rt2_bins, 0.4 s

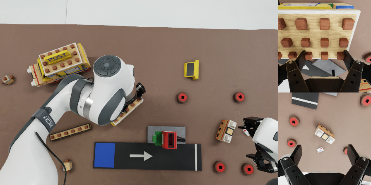R 385 -343 291, 1 0 -100, 98 19 1, 87. L 517 20 121, -20 -17 -97, 67 -74 -1, 78. Camera 450 10 878, 15 -2 -99, 0 -100 2

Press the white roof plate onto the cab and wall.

0 128 128 128 128 128 128 0 128 128 127 128 128 128 146
